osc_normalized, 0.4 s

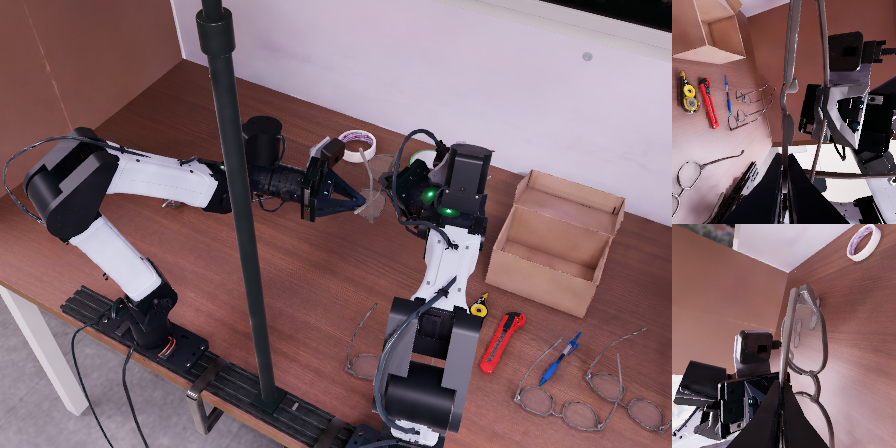R 303 -42 297, 40 87 -29, 22 -40 -89, 3. L 267 -11 264, 26 -96 -11, -18 -16 97, 4. Camera -430 -374 1021, 60 35 -72, 50 -87 0

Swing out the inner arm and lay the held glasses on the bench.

[-0.035, -0.034, 0.114, 0.000, 0.227, 0.005, 1.00, 0.040, 0.011, -0.131, 0.091, -0.341, -0.033, 1.00]
